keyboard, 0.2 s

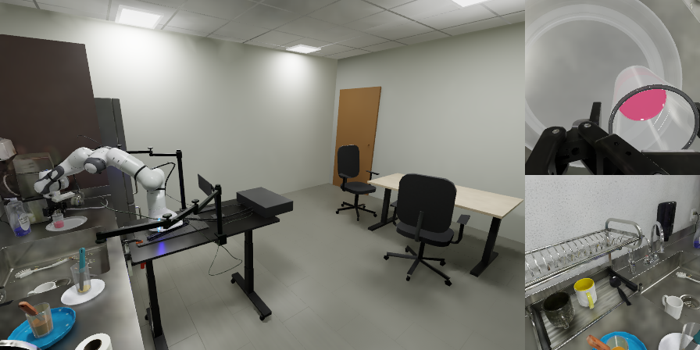R -1432 736 1563, 0 100 0, -19 0 -98, 81. Camera 984, 0 26 97, 100 0 0

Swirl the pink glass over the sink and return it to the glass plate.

> x40
